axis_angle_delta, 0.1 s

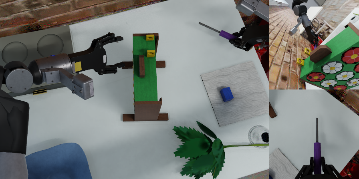R 495 -397 69, 39 39 -83, 69 -73 -1, 17. L 503 -43 175, 13 -93 -35, -68 17 -71, 64. Camera 157 14 980, 28 -8 -96, -28 -96 0

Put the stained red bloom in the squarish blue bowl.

right position: -1.2 3.6 3.3; rotation: 0.10 -0.13 0.99 8.6; gripper: 0.0
left position: 0.0 0.0 0.0; gripper: 6.3
